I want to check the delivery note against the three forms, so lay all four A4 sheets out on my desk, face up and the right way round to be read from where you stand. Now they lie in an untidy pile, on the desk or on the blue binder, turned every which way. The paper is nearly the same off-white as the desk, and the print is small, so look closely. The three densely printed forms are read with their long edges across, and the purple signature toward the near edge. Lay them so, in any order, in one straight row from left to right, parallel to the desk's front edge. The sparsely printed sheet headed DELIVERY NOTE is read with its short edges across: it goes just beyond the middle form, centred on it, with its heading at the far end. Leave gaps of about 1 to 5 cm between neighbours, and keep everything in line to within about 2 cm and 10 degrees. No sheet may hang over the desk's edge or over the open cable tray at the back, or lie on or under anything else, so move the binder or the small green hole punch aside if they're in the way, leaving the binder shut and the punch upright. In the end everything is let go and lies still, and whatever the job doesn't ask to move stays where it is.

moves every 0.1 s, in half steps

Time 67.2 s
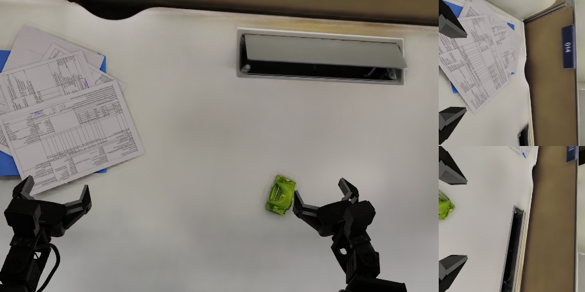C581 R581701248480558579597500524107e570642125 L440702251513557581599502483107e425641126

R496504495497504499480
R494510492495508498480
R483520481488518498485e505484487
R479530474482526499500e505482485
R467534466478524500500
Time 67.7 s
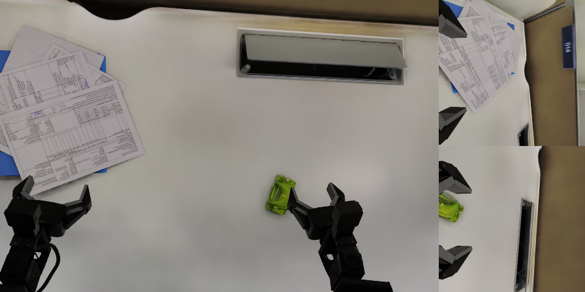C581 R580706244492565576599499511087e569640123 L440702251513557581599502483107e425641126

R467532468479528502500
R468532470480530504500e472508501
R468532474482530503500e478510505
R470532474482526503500
R471526477483524505500
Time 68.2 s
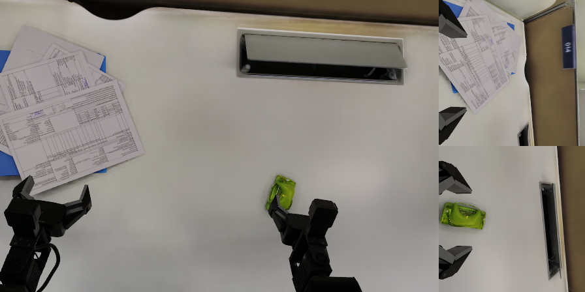C581 R573715235511578561599499484087e560643123 L440702251513557581599502483107e425641126

R479518485489518505500e484512509
R484512492493514505500e502506506
R490516487490512502500
R489514489493510503500
R489510494495508504500e508504503
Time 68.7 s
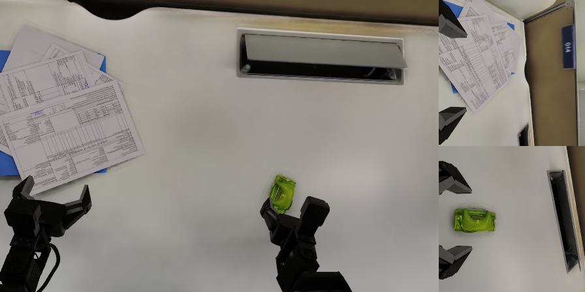C581 R569719231516584551595501469087e555645126 L440702251513557581599502483107e425641126

R493510492494508502500e519502503
R496508495496506500500
R494508496496506502500
R491508495496506502500e516502502
R493508494496506502500e527500502
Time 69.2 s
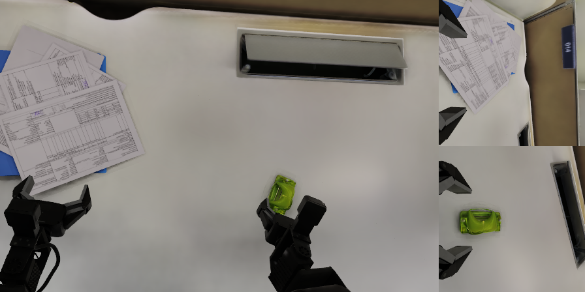C581 R568721230518586547593500463087e558646126 L440702251513557581599502483107e425641126

R498506494
hold
hold
hold
R502510504
R503518507
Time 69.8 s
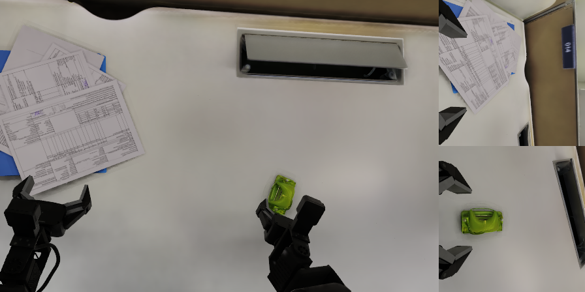C581 R568723230518587546593500463087e560647127 L440702251513557581599502483107e425641126

R508534520e540516523
R514548529e550522533
R517552530
R511546528
R508532520e537512526
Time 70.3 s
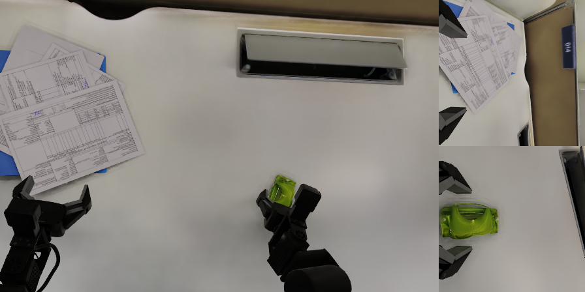C581 R571734235518587546593501462087e567651134 L440702251513557581599502483107e425641126

R506522515e544506523
R507520512
R501512508500498500460
R500502504500500500460
R501500502500500500467
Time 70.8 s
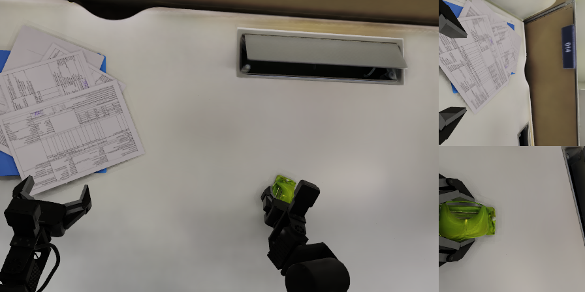C581 R572738237518587546593500463061e572652137 L440702251513557581599502483107e425641126

R499500503500500500483e508500503
R499500503500500500482
R501500502500500500482
R501488502
R501476502
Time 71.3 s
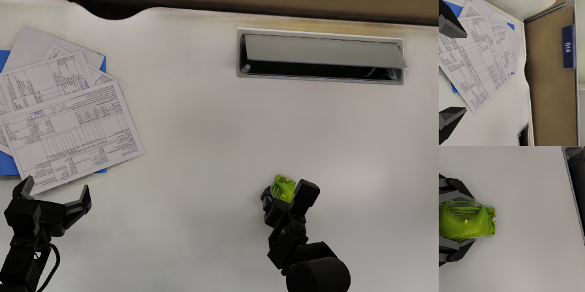C581 R571736237518587546593500463061e573652137 L440702251513557581599502483107e425641126

R501468502
R502468499e533486495
R502480499e532488500
R503494501
hold
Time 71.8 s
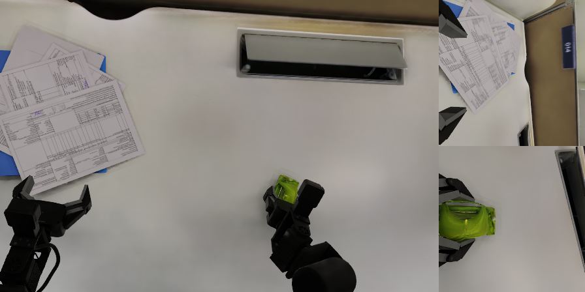C581 R572732237518587546593500463061e576650136 L440702251513557581599502483107e425641126

hold
hold
R503498507
R506498515
R514498535
R521498550e522520543
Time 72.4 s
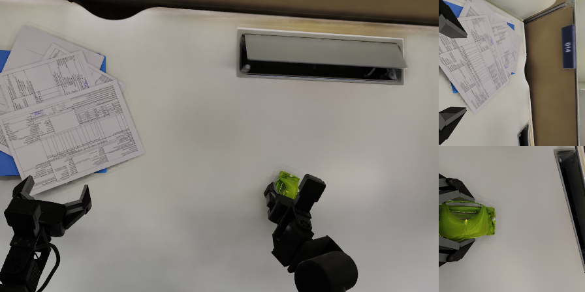C581 R573732241518587545593500463061e578653140 L440702251513557581599502483107e425641126

R525496561e525522550
R527496565
R525496566
R527496567
R527496567
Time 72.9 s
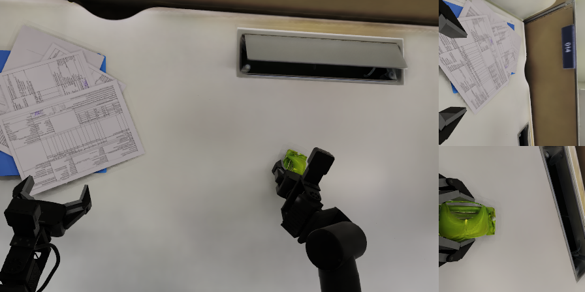C581 R578732255518587545593500463061e581658152 L440702251513557581599502483107e425641126

R527494567
R526496563
R523498556
R516498543
R509504533
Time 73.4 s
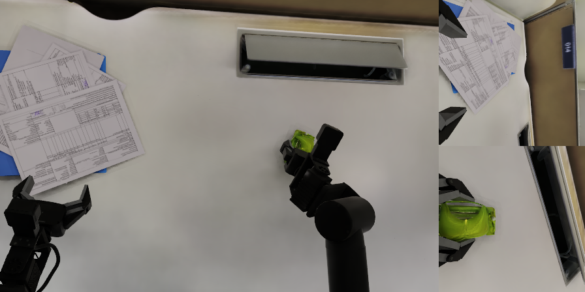C581 R584732269518587546593500462061e583661165 L440702251513557581599502483107e425641126

R507512523
R508512519
R506508515
R503506514
R505506511
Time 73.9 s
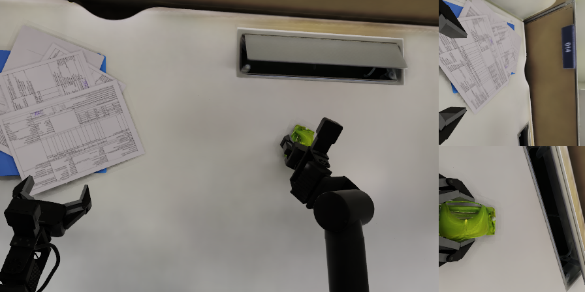C581 R585735272518587546593500463061e583662169 L440702251513557581599502483107e425641126

R503506507
R502508506
R502510504
R502506504
R501502502502500499530
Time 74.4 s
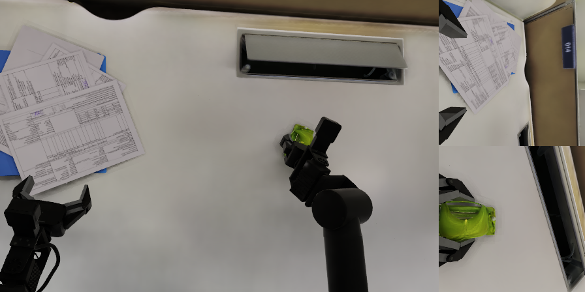C581 R585738273518587546593500463061e583662170 L440702251513557581599502483107e425641126

R501498502502500499530
R499500498500500500524
R500500500498500501507
hold
hold
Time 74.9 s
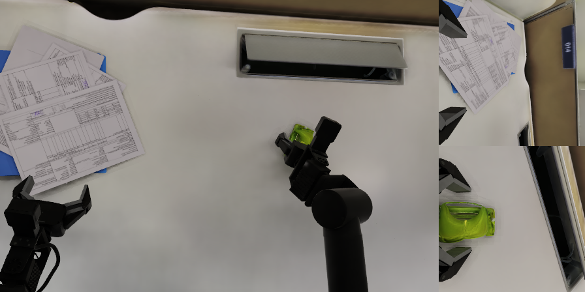C581 R585737273518587546593500463090e583662170 L440702251513557581599502483107e425641126

hold
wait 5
R498492496502500499500
R497484493504500498500
R492466486507500497500
R492450480509500496500
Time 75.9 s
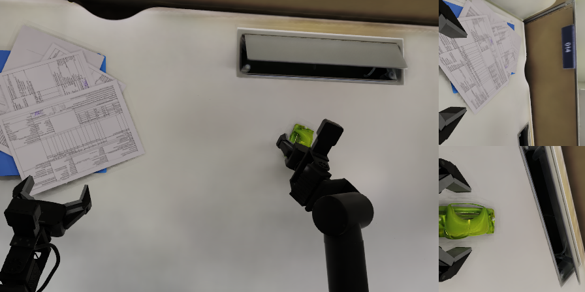C581 R585733272520585548593500462090e583662167 L440702251513557581599502483107e425641126

R489442474511498495500
R489438474511498495500
R489438472511500495500
R489438474513500495500
R489442472511500495500
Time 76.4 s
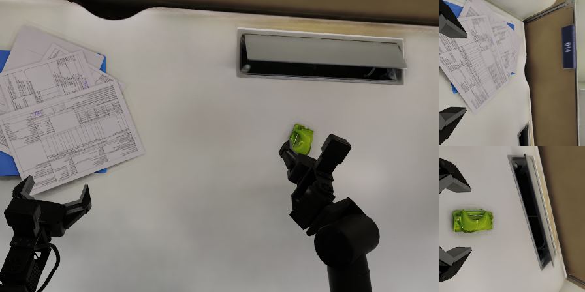C581 R582715266524578558593500463090e584657154 L440702251513557581599502483107e425641126

R489444472509500496500
R492460481508500499500
R495476487
R499490492
R498496496
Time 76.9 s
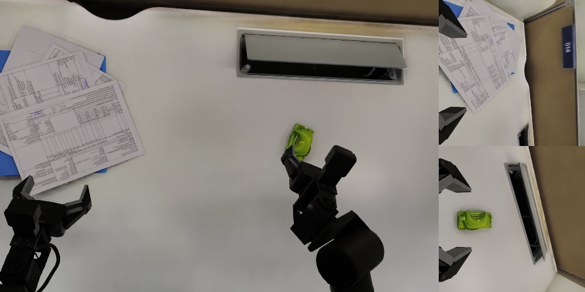C581 R581708263525575562593500463090e584654148 L440702251513557581599502483107e425641126

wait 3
Le498500501
L497504499499504503500e488498503
L496508495500508504500e476496504
L491512495499514507500e462492507
L488516492496518510500e450490510
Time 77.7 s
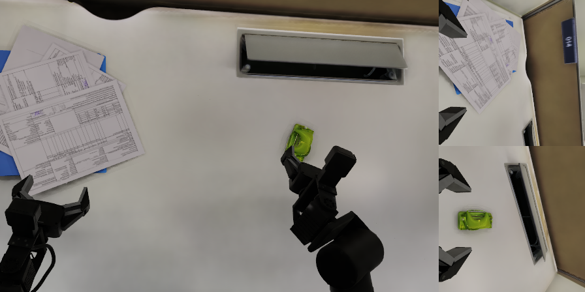C581 R581708263524575562593500463090e584654148 L439704251516558580597504478107e421641127

L484516492496520512500e439486514
L481518491497524514500e430482518
L477520490496528517500e424478525
L473520492494532518500e416474532
L469518493495534519500e411468541
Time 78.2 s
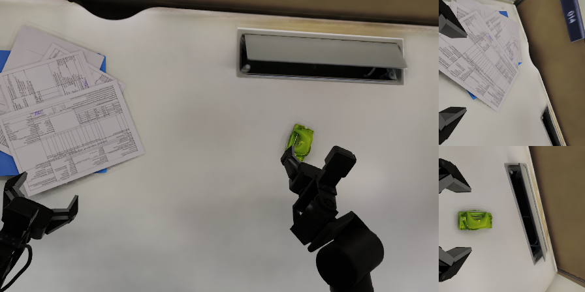C581 R581708263524575562593500463090e584654148 L434708249527564572587516453107e401635134

L464518497494536522500e408462551
L463516500494538522500e408458561
L462510507495540524500e410452571
L459510510493542525500e415446582
L460504519494544526500e421442593
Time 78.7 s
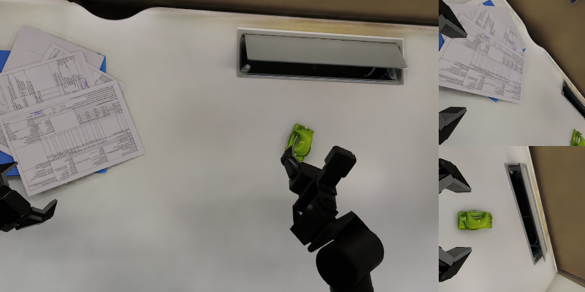C581 R581708263524575562593500463090e584654148 L425711250536574557561528425107e379623152

L461500527494546526500e430438602
L466494533495546526500e440434611
L469490541496546528500e452432619
L479488543494548526500e465430625
L488482550494550526500e480430629
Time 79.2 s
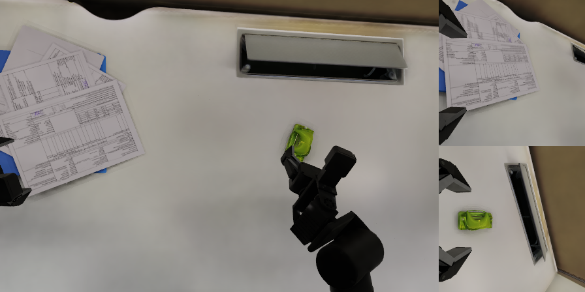C581 R581708263524575562593500463090e584654148 L418709258538584539522533408107e366609177

L498478557496548528500e494432632
L510476561496548528500e509434633
L525480555495548524500e525436635
L531474561497548525500e540438629
L541474559497548525500e552444621
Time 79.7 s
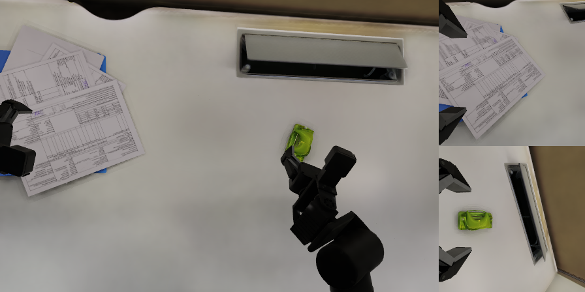C581 R581708263524575562593500463090e584654148 L423703274530594519470528409107e371591213

L557474554496546523500e565450616
L565478547496544521500e575454608
L573480541498544520500e581460598
L577484535498544520500e586466588
L582486527499542518500e589472576
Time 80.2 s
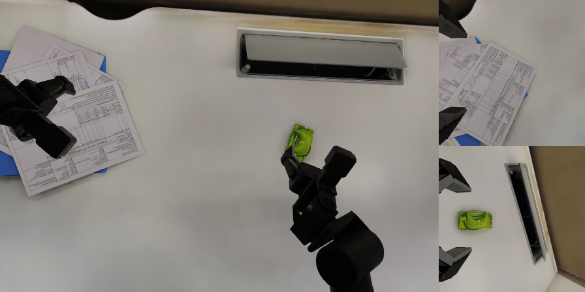C581 R581708263524575562593500463090e584654148 L438698284518598507436517425107e388581237

L584488520498538516500e589476565
L584492509497534514500e588482557
L582494505499532513500e586486547
L575496499498530512500e581490538
L569498495497528510500e573492531
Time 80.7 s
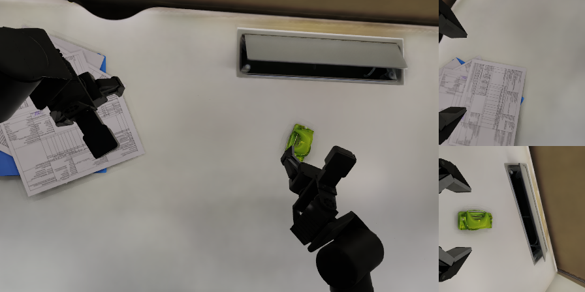C581 R581708263524575562593500463090e584654148 L460695287506600502414506450107e411576251

L560500493497524510500e566496523
L553500491499520507500e555498518
L542500491500516506500e544498512
L529500492500510504500e533500508
L519502494499506503500e519500505
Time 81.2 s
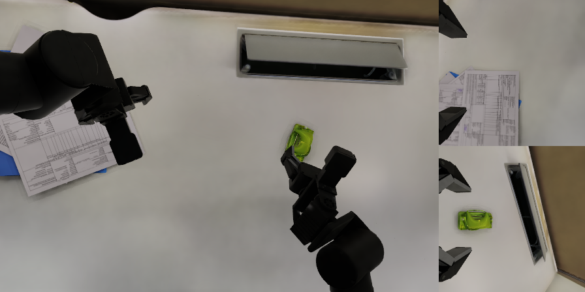C581 R581708263524575562593500463090e584654148 L470695285500600501407500462107e422575254

L508502499e510502503
hold
hold
hold
hold
L502508499500500500460
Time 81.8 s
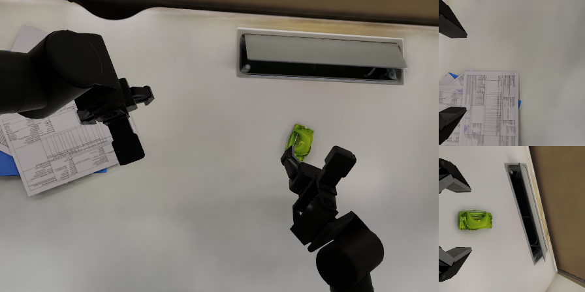C581 R581708263524575562593500463090e584654148 L471695285500600500407500463107e423575255

L500516500500500500460
L500534500500500500460
L500550500500500500464e495548509
L498562496498500501477e495560509
L500566494497498499489
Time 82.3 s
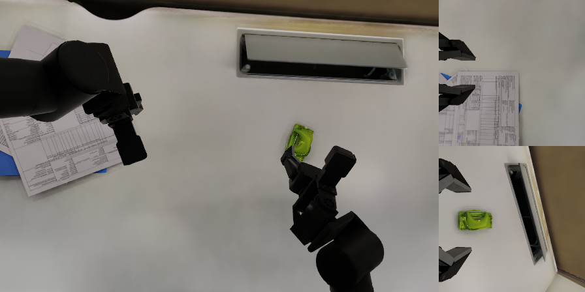C581 R581708263524575562593500463090e584654148 L471706285500600500407500463043e424585256

L500568496
L501568497
L498568496e503564501
L498568494e499568498
L500568494
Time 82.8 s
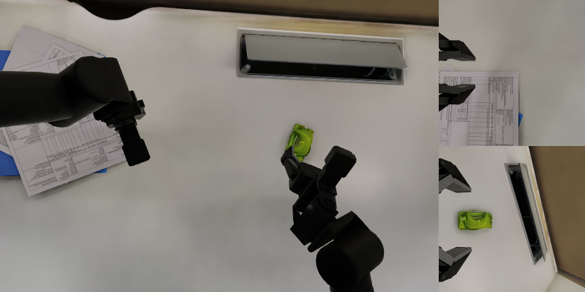C581 R581708263524575562593500463090e584654148 L471722286500600500407500463043e426599257

L500568496
L502564495
L500558494e504558490
L498536494e492542490
L500522494
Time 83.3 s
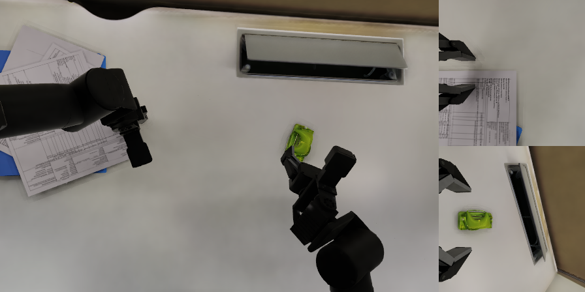C581 R581708263524575562593500463090e584654148 L471735285500600500407500463043e428611256

L498518501
L498512501500500500460
L501504497500500500460
L502500499502500499471
L500500500500500500491
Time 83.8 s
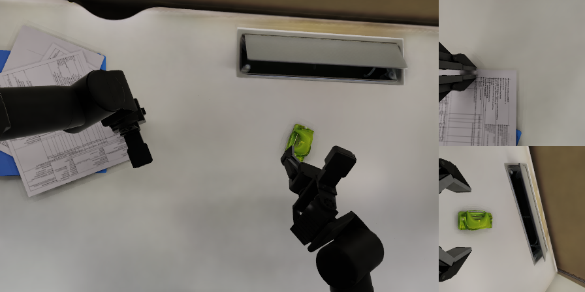C581 R581708263524575562593500463090e584654148 L471737285500600500407500463009e429613255

L498500501500500500492
L499500503500500500492
hold
L500486500
L500472500
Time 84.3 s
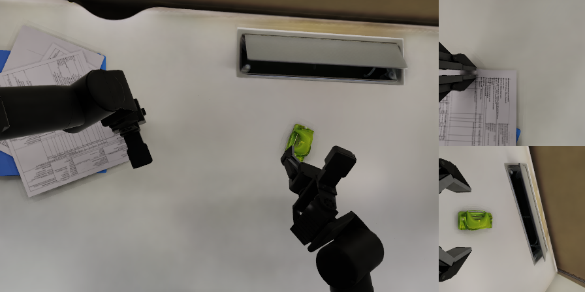C581 R581708263524575562593500463090e584654148 L471735284500600500407500463009e428612255

L498458505e467480498
L499454507e464478497
L502472504
L502490504
hold
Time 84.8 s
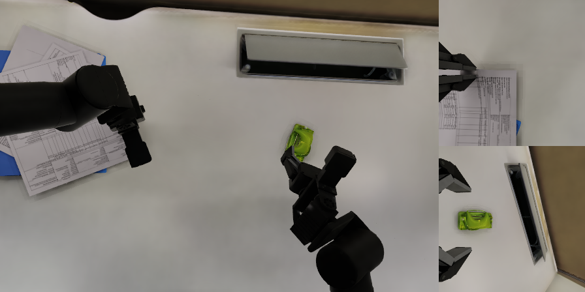C581 R581708263524575562593500463090e584654148 L471729285500600500407500463009e424609255

hold
hold
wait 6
L498498501500496504492
L496498500497494508492
L497500497495482509492
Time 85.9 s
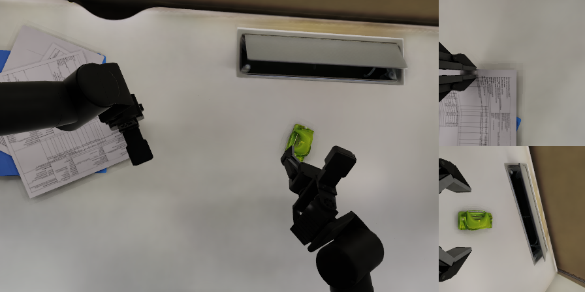C581 R581708263524575562593500463090e584654148 L470728285496600498409495458009e424609255

L493500494496472510492
L491502489495468509492
L493502483494466507492e486518493
L489502483493462505492e484520492
L493504477493462503492
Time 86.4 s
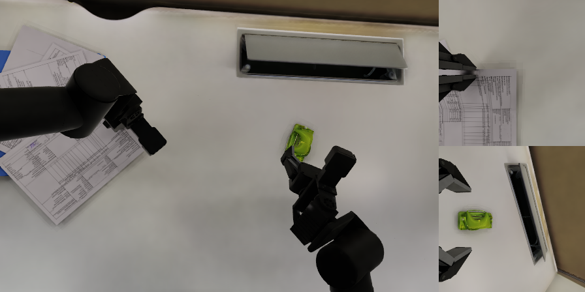C581 R581708263524575562593500463090e584654148 L466728283490599491429487431009e422612254

L493502477493464505492
L496502474493464503492
L499504472493462503492
L501504471494462502492
L508504467494464502492
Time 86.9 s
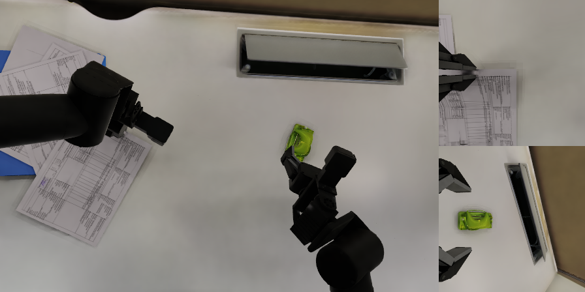C581 R581708263524575562593500463090e584654148 L465728278491598483458480412009e420614253

L510504466494462500492
L515506463494462500492
L516506461494464500492
L524506458494464500492
L527506456494462500492
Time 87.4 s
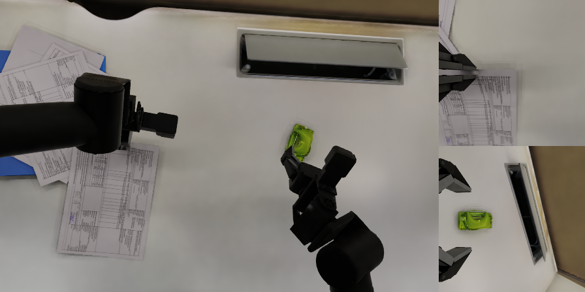C581 R581708263524575562593500463090e584654148 L469729269497597476492476403009e419620251

L533506454495462498492
L536508451495464498492
L542508448492464497492
L546508449492462497492
L548508448495460498492
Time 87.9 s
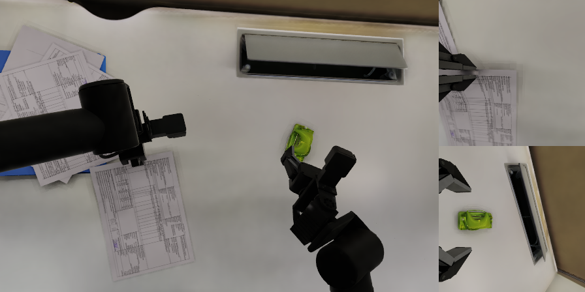C581 R581708263524575562593500463090e584654148 L478729259506596473526473407009e420631245

L553508444494462496492
L558508442491462495492
L560506441491462495492e514556460
L564506439493462494492e512548461
L557506450497464497492
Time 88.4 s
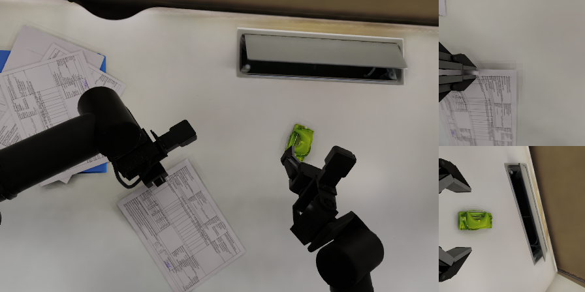C581 R581708263524575562593500463090e584654148 L491730247518595475556469423009e421645235

L560504447494464496492
L561504443494464496492
L561504443494466496492e496528463
L563504442494468496492e494524466
L550506449497470499492
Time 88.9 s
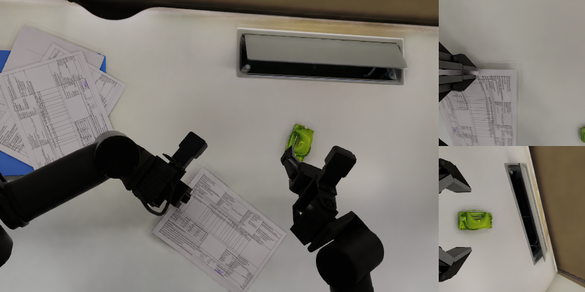C581 R581708263524575562593500463090e584654148 L507730237528594481577466446009e422655224

L554504443497470497492
L559500443497470497492
L563498444496470495492
L565500443496470495492
L563504444496470495492
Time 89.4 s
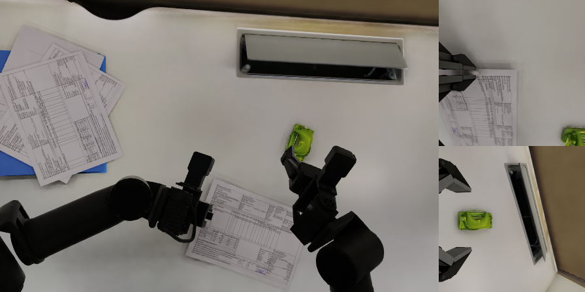C581 R581708263524575562593500463090e584654148 L519731227533594489588465468009e424662210

L562504446496472495492e520518464
L555506454497476497492e518510480
L539506464499486498492
L535504470499488498492
L532506472497488499492
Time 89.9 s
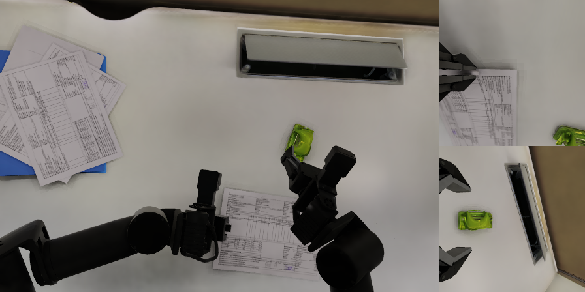C581 R581708263524575562593500463090e584654148 L531733219537593496592462488009e429666203

L528506473497490499492e512500508
L521506478497492499492e506496519
L515504489502496499492
L513502490
L514502488499496498492
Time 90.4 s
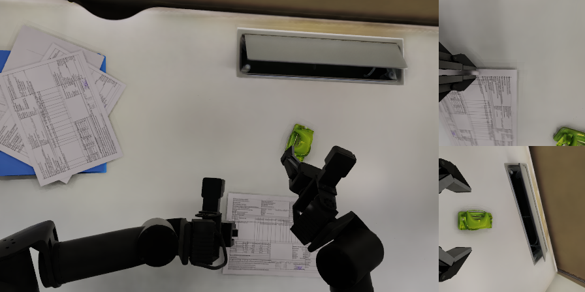C581 R581708263524575562593500463090e584654148 L535734216538592498592462495009e431666204

L514504488499494498492e507498512
L515504485e509496518
L511502491500500500492
L508498494500498500534
L507498495500500500534
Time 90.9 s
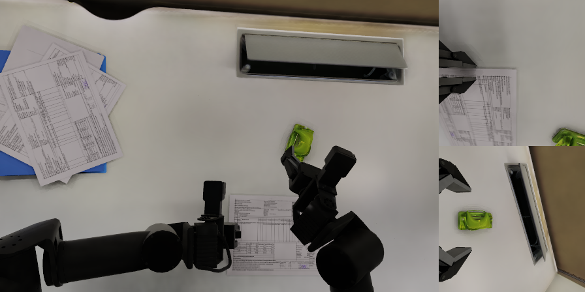C581 R581708263524575562593500463090e584654148 L537735215539592499592461498025e432666205

L505498491500500500526
L503498492500500500508
L503498492
L504498494
L504498494
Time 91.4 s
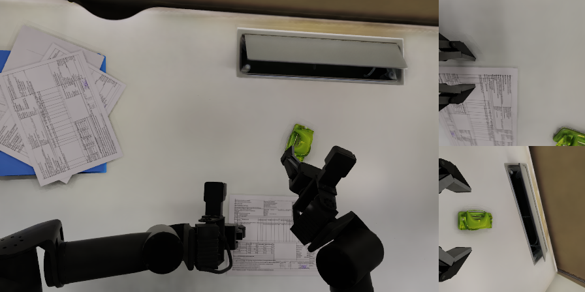C581 R581708263524575562593500463090e584654148 L537735215539592499592461498041e433666205

L500500496
hold
hold
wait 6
L500490500
L498482501
